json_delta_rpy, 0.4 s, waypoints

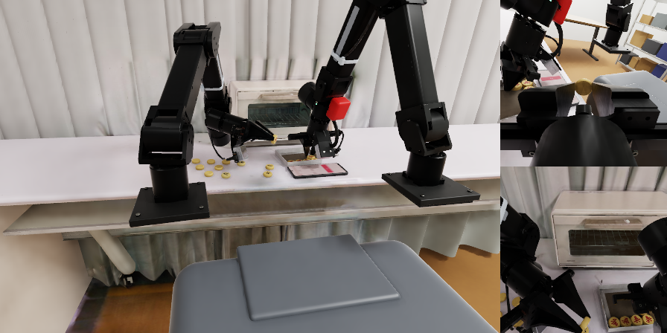R 366 -143 17, 37 4 -93, 10 -100 0, 16. L 274 3 107, -53 -83 -18, -84 49 24, 25. Camera -470 174 352, 91 -14 -40, -15 -99 0

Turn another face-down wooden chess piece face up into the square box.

{"right": {"position": {"x": 1.5, "y": 3.4, "z": 32.8}, "rotation": {"roll": -0.6, "pitch": -0.7, "yaw": 0.3}}, "left": {"position": {"x": 2.2, "y": -1.1, "z": 4.4}, "rotation": {"roll": -0.5, "pitch": 0.0, "yaw": 0.7}, "grip": 0.18}}
